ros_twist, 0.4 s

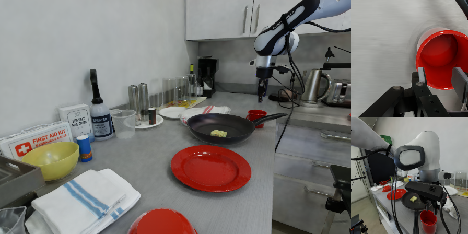R 496 -423 142, -1 1 -100, -1 100 1, 32. Camera 432 584 363, 47 -82 -32, -87 -49 -1

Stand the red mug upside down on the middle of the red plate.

twist: {linear: {x: -0.009, y: -0.015, z: -0.027}, angular: {x: 0.00, y: 0.00, z: 0.00}}
gripper: {position: 0.032}
